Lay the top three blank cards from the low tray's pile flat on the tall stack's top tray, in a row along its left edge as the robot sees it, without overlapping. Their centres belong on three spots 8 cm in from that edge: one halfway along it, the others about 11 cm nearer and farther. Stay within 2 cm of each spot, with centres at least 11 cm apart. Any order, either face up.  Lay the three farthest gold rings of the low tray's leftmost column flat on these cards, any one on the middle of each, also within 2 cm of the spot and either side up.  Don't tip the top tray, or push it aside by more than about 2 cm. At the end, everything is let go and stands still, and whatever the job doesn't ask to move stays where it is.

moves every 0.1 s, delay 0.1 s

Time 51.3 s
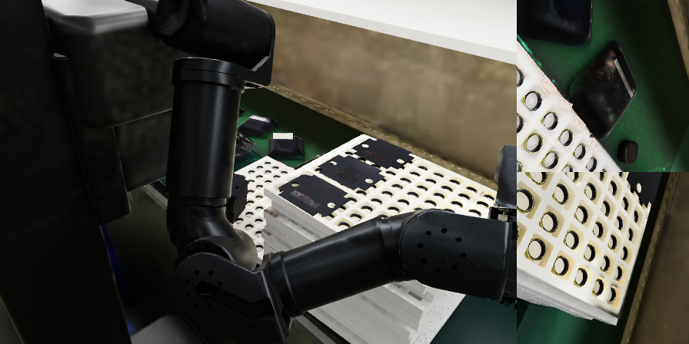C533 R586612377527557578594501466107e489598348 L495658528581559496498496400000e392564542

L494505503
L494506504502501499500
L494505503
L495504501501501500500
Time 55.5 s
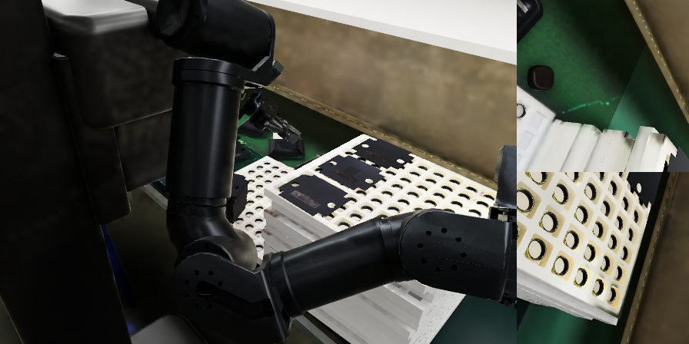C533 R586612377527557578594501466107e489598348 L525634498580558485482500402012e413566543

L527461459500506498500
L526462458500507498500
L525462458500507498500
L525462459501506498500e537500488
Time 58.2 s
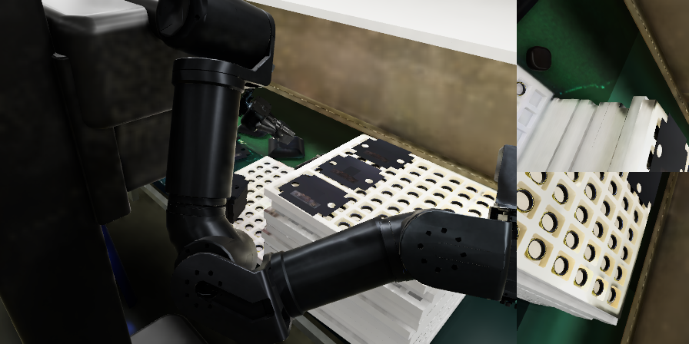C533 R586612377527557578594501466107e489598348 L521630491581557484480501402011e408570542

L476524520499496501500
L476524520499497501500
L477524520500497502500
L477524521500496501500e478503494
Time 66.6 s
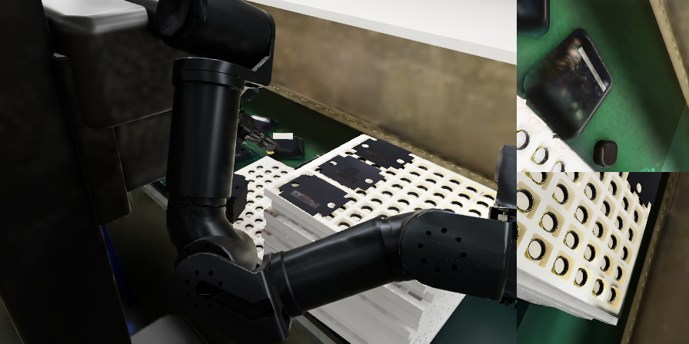C533 R586612377527557578594501466107e489598348 L512654523581558496495500400006e398574538

L525464459500506499507
L525464458499506499507
L525464458499507498507e518506499
L525465459500507498507e521508497
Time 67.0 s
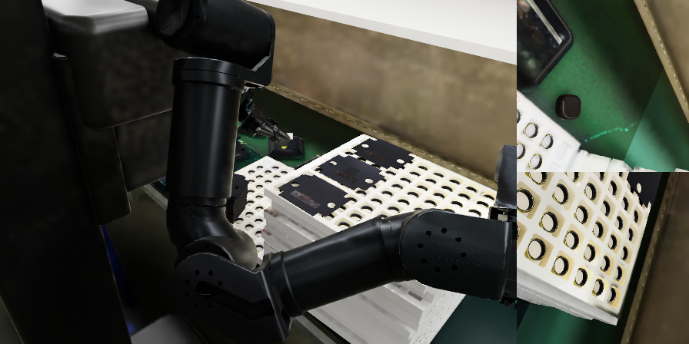C533 R586612377527557578594501466107e489598348 L521641507580559489487500401006e404573539

L524466459500506499507
L524465458500506499507
L525463459500506499507
L525464458500506499507
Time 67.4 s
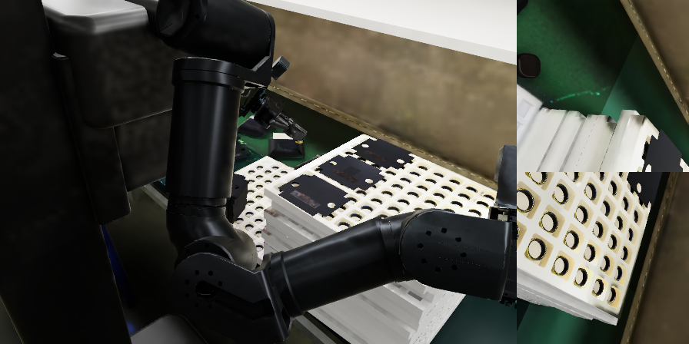C533 R586612377527557578594501466107e489598348 L530628491579559483479500402006e415575538

L525464459500507498507
L524465459499507499507e538505488
L524465460500506499507e540505485
L522468463499505499507
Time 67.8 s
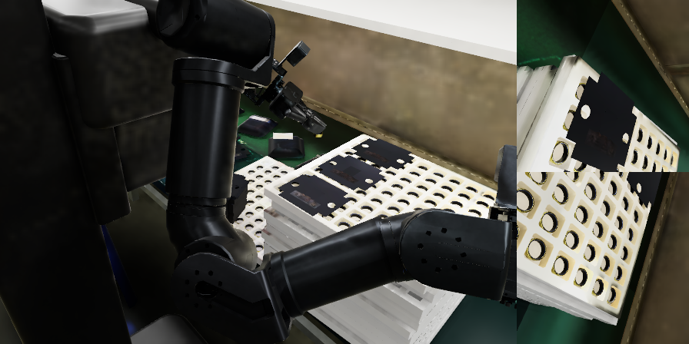C533 R586612377527557578594501466107e489598348 L539615475577559476470500405006e429575536

L519472468500505499507
L512484484500502499507
L505494494500501499507
L501501500500500500507
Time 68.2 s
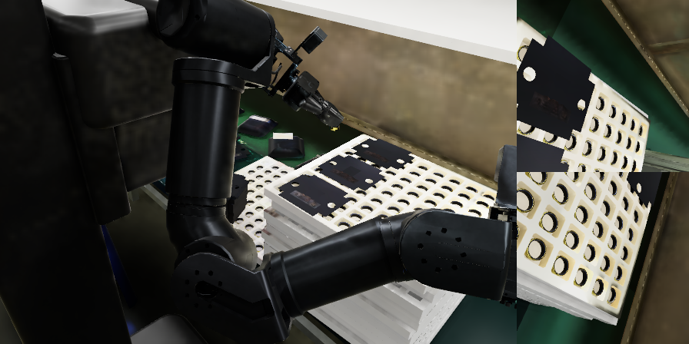C533 R586612377527557578594501466107e489598348 L545606465577558472466500406006e440575532

L500500499500500500507
L500500498500500500507
L500500498500500500507
L499500498500500500507
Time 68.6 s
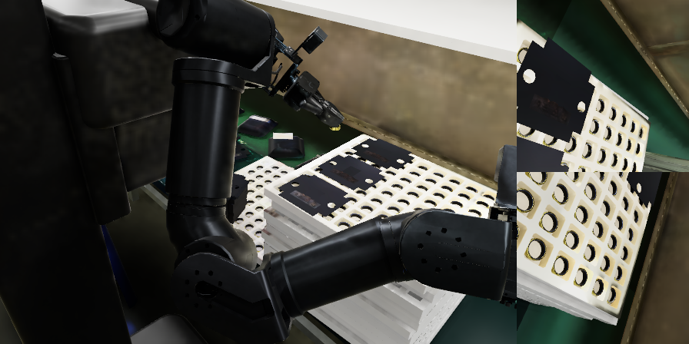C533 R586612377527557578594501466107e489598348 L545606465577558472466501406006e440575532

L499501499500500500507
L499501499500500500507
L500500500500500500507
L500500500500500500507
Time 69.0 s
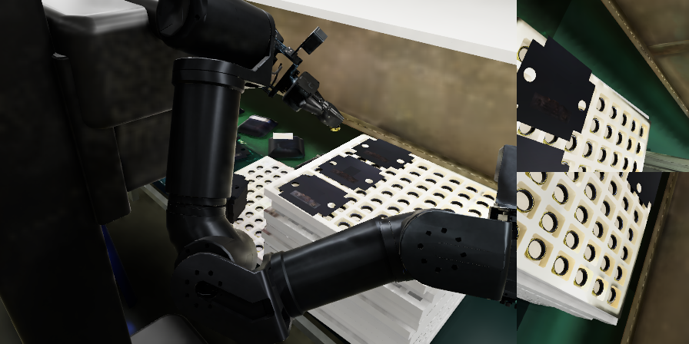C533 R586612377527557578594501466107e489598348 L545606464577558472466501406006e441575531

L500500500500500500507
L514502495500500500507
L528505489500500500507
L522503491500500500507
L522504491500500500507
L529505490500500500507
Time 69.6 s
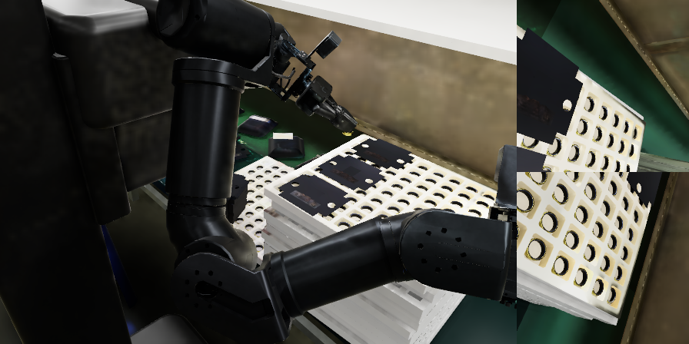C533 R586612377527557578594501466107e489598348 L553608461577558472466500406006e448575527

L532505487500501500507
L531507488500500500507
L530510489500500500507
L521511492500500501506
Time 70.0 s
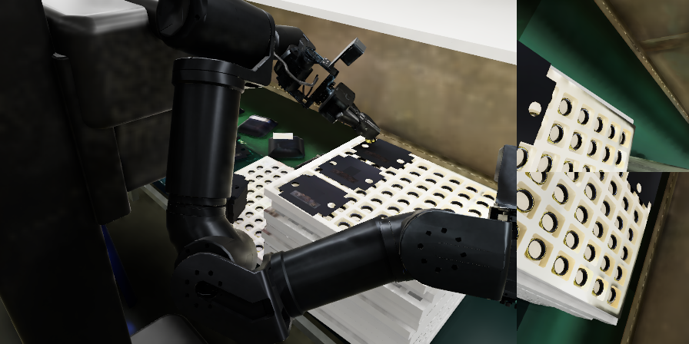C533 R586612377527557578594501466107e489598348 L564610457577557472466500406006e456575521

L513510496500500501506
L508510498500500500507
L507511498501500500507
L503508498500500500493
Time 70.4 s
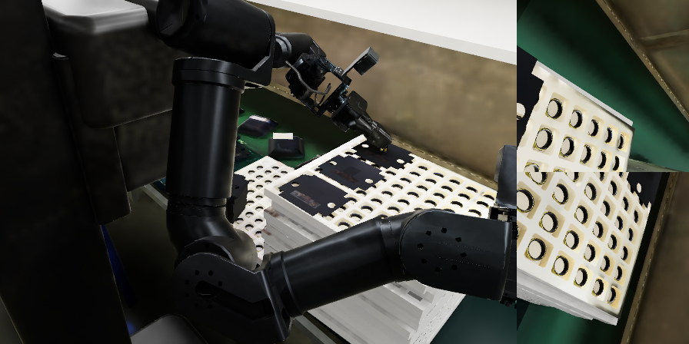C533 R586612377527557578594501466107e489598348 L571614455577558472465500406006e461574516

L501503499500500500493
hold
hold
hold
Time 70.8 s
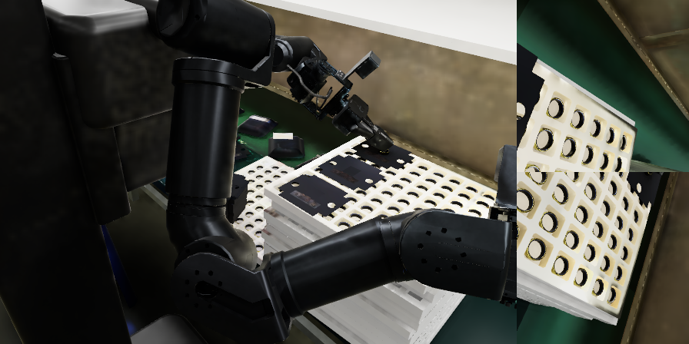C533 R586612377527557578594501466107e489598348 L571615454577557472465500406000e461575515

L500500500
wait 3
L496488501
L492477502
L482478509
L472487514
L476495512
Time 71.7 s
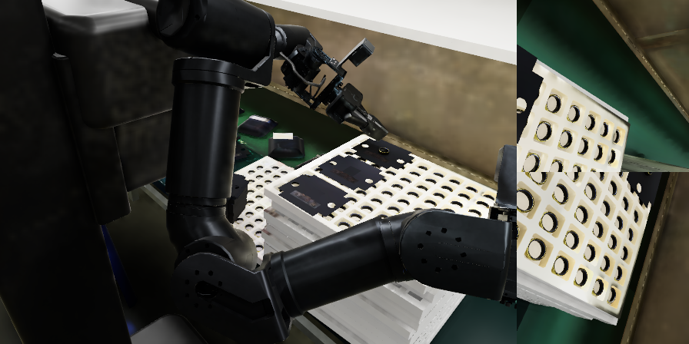C533 R586612377527557578594501466107e489598348 L566609456577558472465501406000e458574519

L476496510
L470496512
L466498516
L477499511
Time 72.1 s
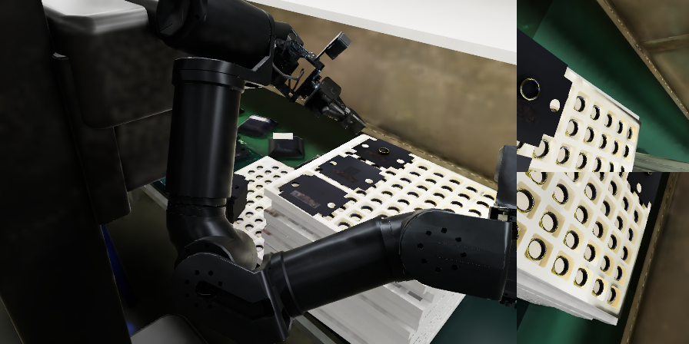C533 R586612377527557578594501466107e489598348 L555607460577558472465501406000e449575526

L478503512499499500500
L473506516
L469510521499498500500
L480506513
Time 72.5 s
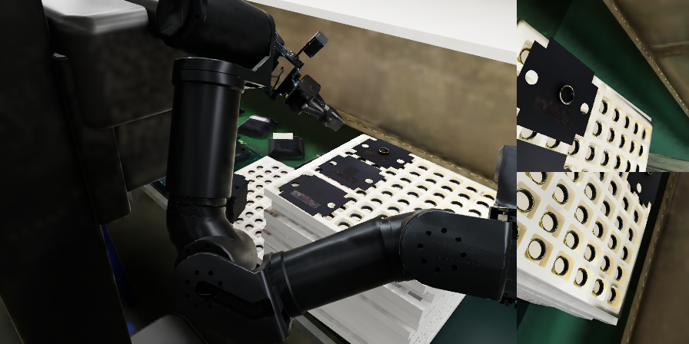C533 R586612377527557578594501466107e489598348 L544609466577557472466500406000e439576532

L482511513500498500500
L480515518500497500500
L474522522500496501500
L482515513
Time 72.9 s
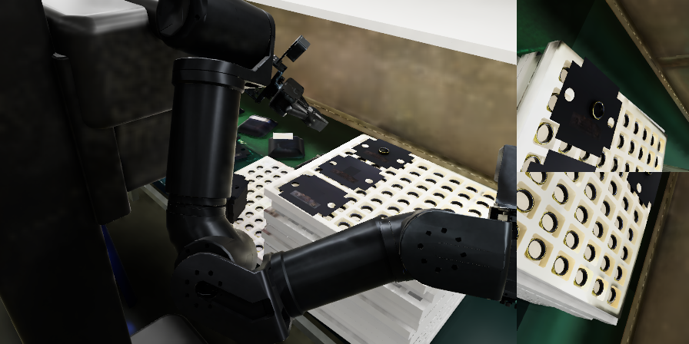C533 R586612377527557578594501466107e489598348 L538612472578557475469501405000e429577535

L482516513499498501500
L480517517499497500500
L476523522500496501500e465505500
L483516513e476505498
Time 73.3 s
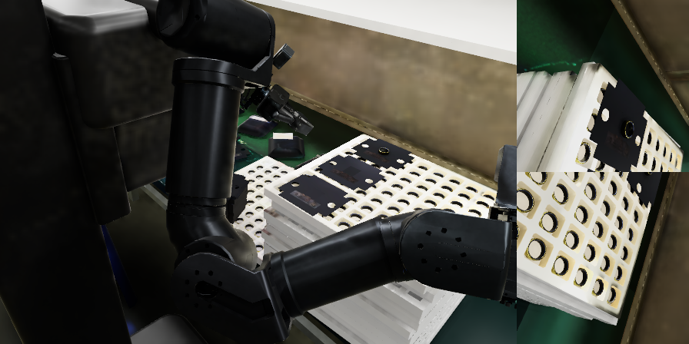C533 R586612377527557578594501466107e489598348 L529620480580557479474501404000e417577537

L483515514499498501500
L481516518499497500500
L476522522500496501500
L482516513
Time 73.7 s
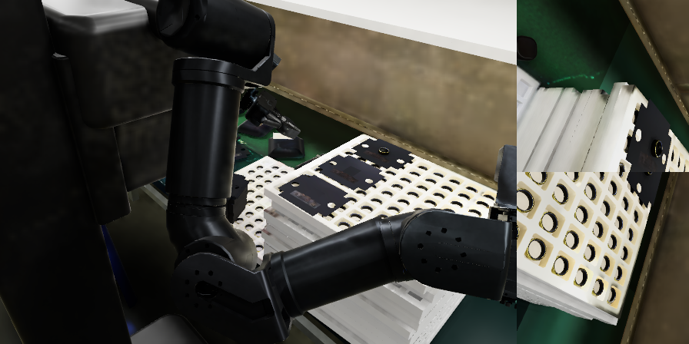C533 R586612377527557578594501466107e489598348 L523626487580557482477501403000e407577537

L482516514499498501500
L480518518499497500500
L475524522500496501500
L482517514500497501500
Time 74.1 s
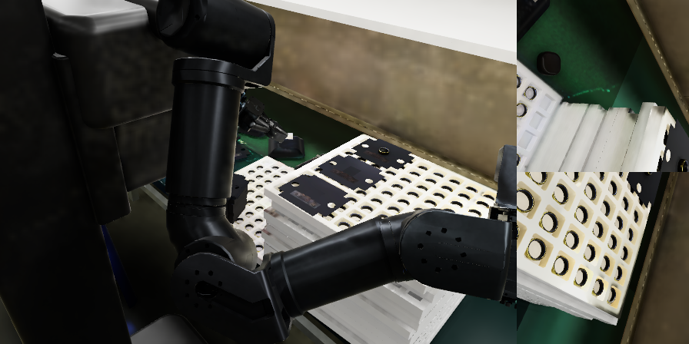C533 R586612377527557578594501466107e489598348 L517631493581556484480500402000e399576537

L482517514500497501500
L480518518500497501500
L475524523500497502500
L483516515e483499495
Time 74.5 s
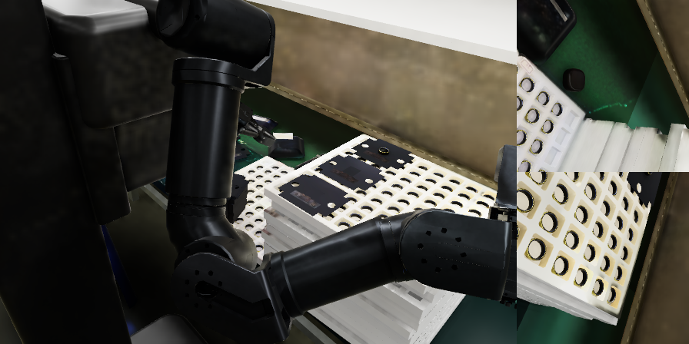C533 R586612377527557578594501466107e489598348 L509638500581557488485500401000e392574537

L482517515499497501500e484500494
L480518518499496500500
L475523524500496501500
L482516515
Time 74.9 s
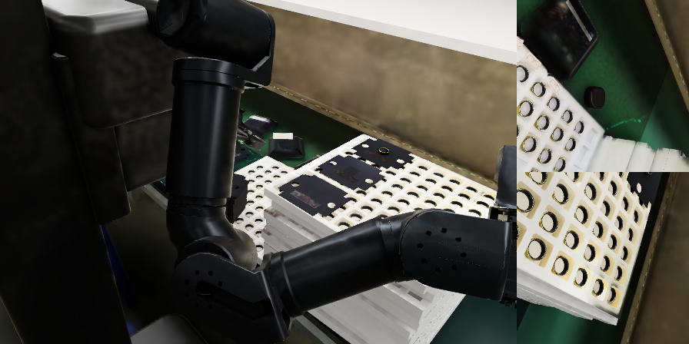C533 R586612377527557578594501466107e489598348 L501646508582556491489500401000e385572535

L482516515500497501500
L481517517500497500500
L477521519500497502500
L481517515
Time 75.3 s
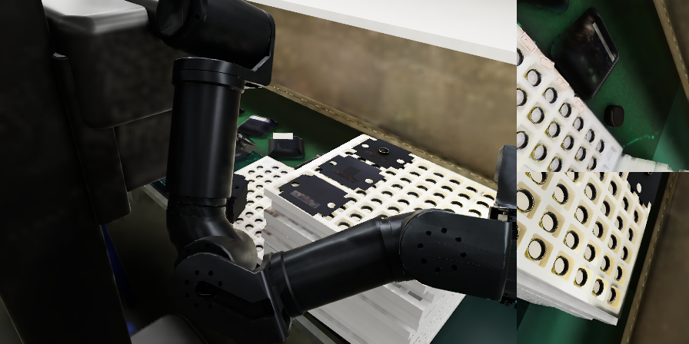C533 R586612377527557578594501466107e489598348 L494652515582557494493500400000e381571534

L485513512500498500500
L488511510
L489510507500499501500
L491507507
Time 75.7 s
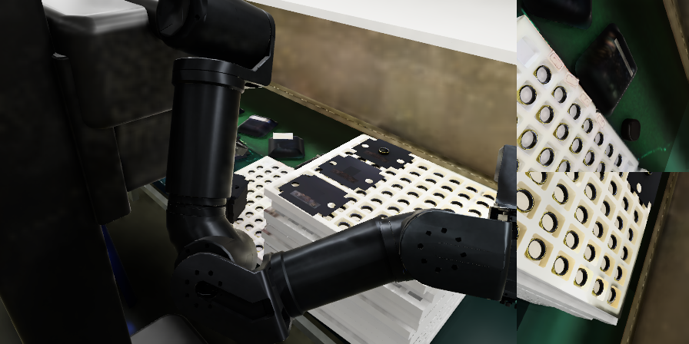C533 R586612377527557578594501466107e489598348 L490656520582557496495500400000e379571533

L493505505500499500500
L493505505
L494505504
L494505505500499501500
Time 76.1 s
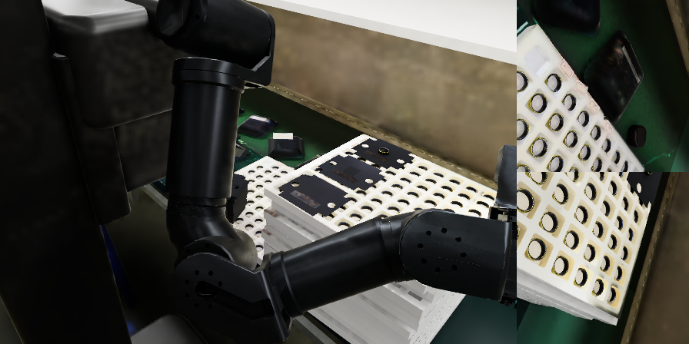C533 R586612377527557578594501466107e489598348 L487659522582557497496500400000e379571533

L494505504
L495503503
L497501501
hold
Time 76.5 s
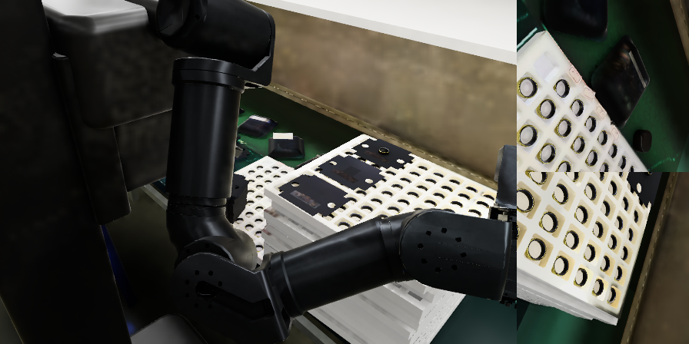C533 R586612377527557578594501466107e489598348 L486660523582557498497500400000e379571533

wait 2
L513506499
L527511499
L523506499
L524505501
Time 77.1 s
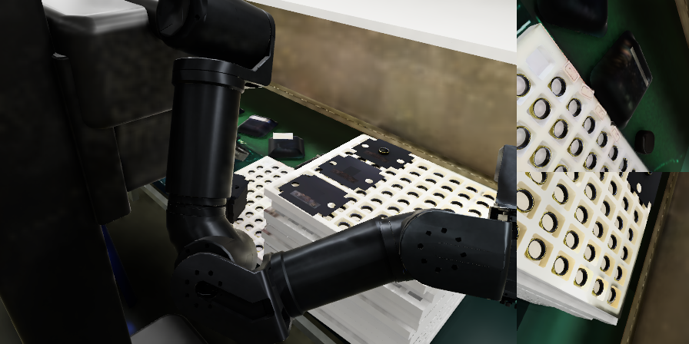C533 R586612377527557578594501466107e489598348 L491663523582558497497500400000e382575532

L529511500
L527506499
L516506500
L510508502
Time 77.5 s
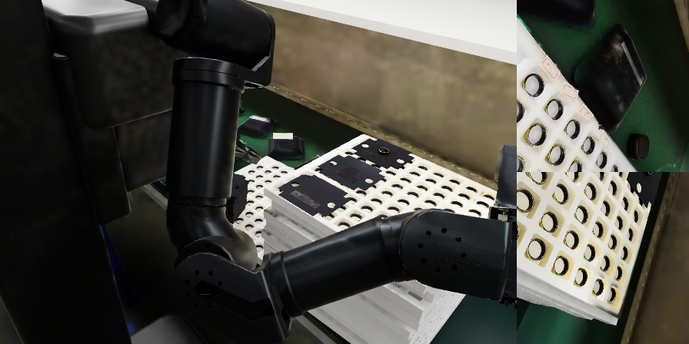C533 R586612377527557578594501466107e489598348 L500666523582558498497500400000e389580531

L508509500
L505509500
L502508500
L501506499
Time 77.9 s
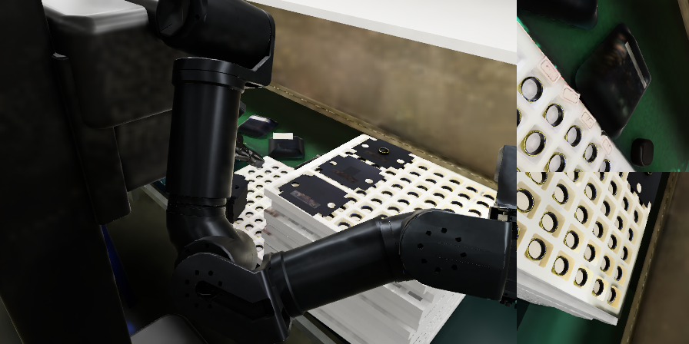C533 R586612377527557578594501466107e489598348 L502670523582557498497500400000e392583529

L500503499500500500514
L501501498500500500513
L500501498500500500511
L500501499500500500507
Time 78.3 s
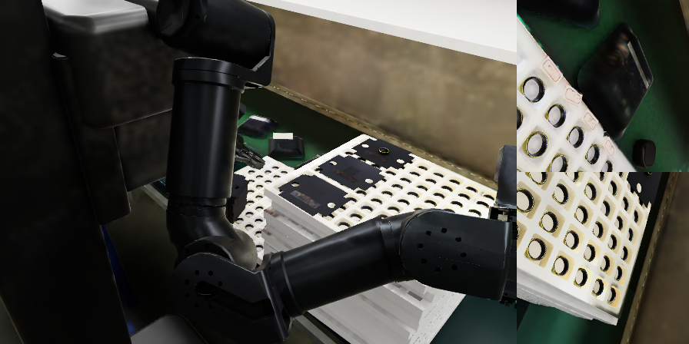C533 R586612377527557578594501466107e489598348 L503671523582557498498500400006e392584529

L500500499500500500507
L500498499500500500507
L500494499500500500507
L499489500500500500507
L501474498500500500507
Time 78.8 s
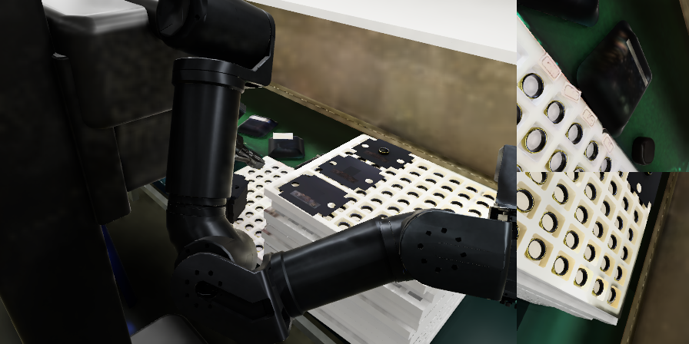C533 R586612377527557578594501466107e489598348 L502670522582558498497500400006e391583530

L504460495500501500507
L509454481500505499506
L513454470501507498506e495490505
L516458460500508498506e500498502
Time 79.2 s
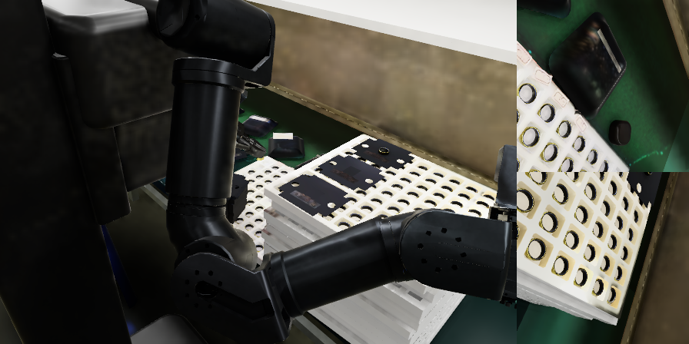C533 R586612377527557578594501466107e489598348 L504656517581558494493500400007e389577533

L516462456500509499506
L516463454500510499506
L519461454500510498506
L518463454500509498506
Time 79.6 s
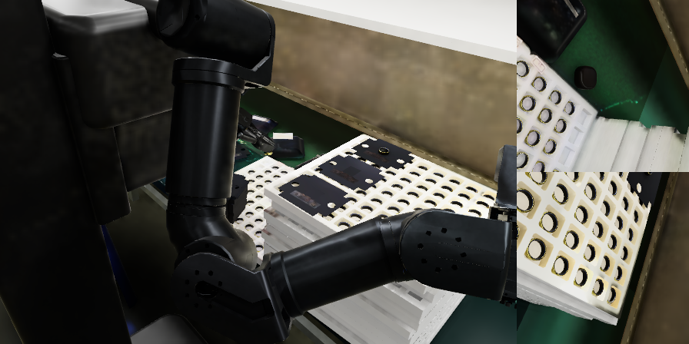C533 R586612377527557578594501466107e489598348 L508643501580558485482500402007e390577534

L517462453500510498506
L517463453500510499506
L518462454500510499506e532514495
L518461454500510498506e535515493
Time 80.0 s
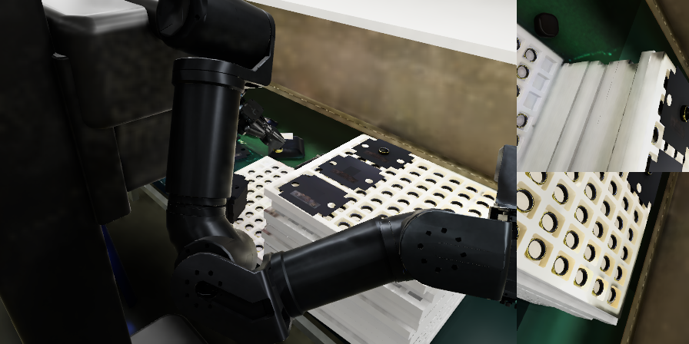C533 R586612377527557578594501466107e489598348 L514630482577559474469499405007e400579535

L518461455499509497506
L518462455500509498506
L518462455500509498506
L517464459500509498506
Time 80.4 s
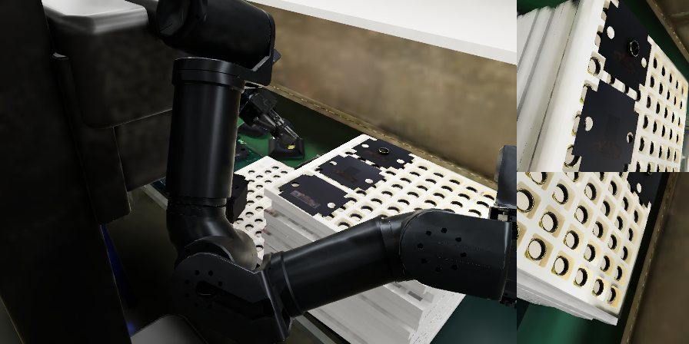C533 R586612377527557578594501466107e489598348 L521615461572558463455499411007e418584531

L515469465500508499506
L510481482501504498506
L505492495501501498506e507503494
L501499501500499500506e500504496
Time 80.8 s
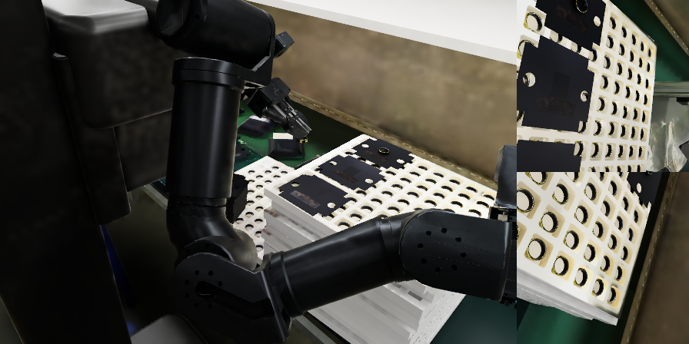C533 R586612377527557578594501466107e489598348 L525605449569557456447499415007e432585527

L501498499499500500506
L501499500500500500506
L501499500500500499506
L501499500500500500506
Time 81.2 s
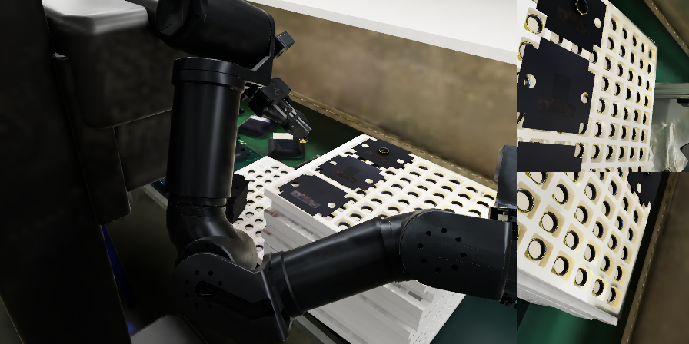C533 R586612377527557578594501466107e489598348 L525605449569558457447500415007e432586527

L499500499500500500506
L501500501500500500506
L500499500500500500506
L500500500500500500506
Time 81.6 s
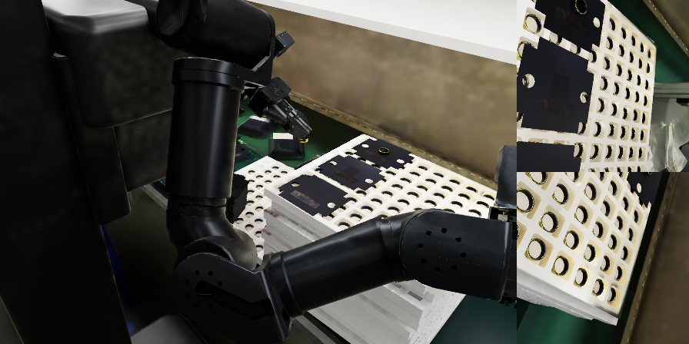C533 R586612377527557578594501466107e489598348 L525605449569557457447500415007e432586526

L500500500500500500506
L500500500500500500506
L500500500500500500506
L512502492500500500506
L525505484500500500506
L519504486500500500506
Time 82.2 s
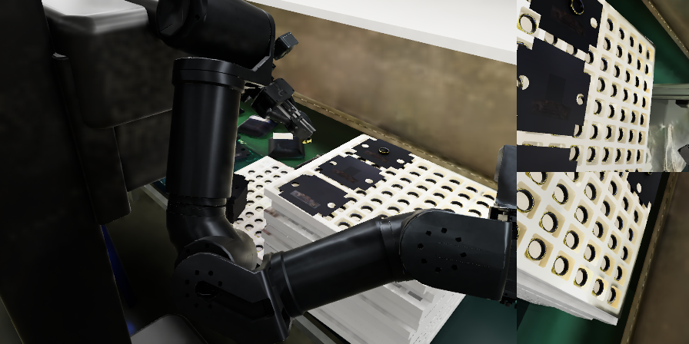C533 R586612377527557578594501466107e489598348 L528605447570557457447500415007e434586525

L519504486500500500506
L527505484500500500506
L530506480500501500506
L528508482500500500506
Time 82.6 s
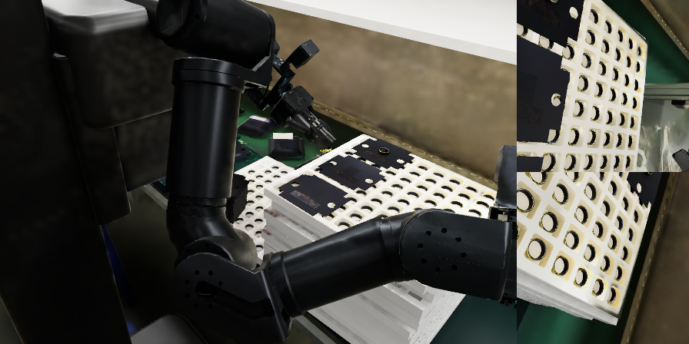C533 R586612377527557578594501466107e489598348 L538607441570557457447500415007e444587519

L527510482500500500506
L519510486500500501506
L511510492500500501506
L507511495500500500506
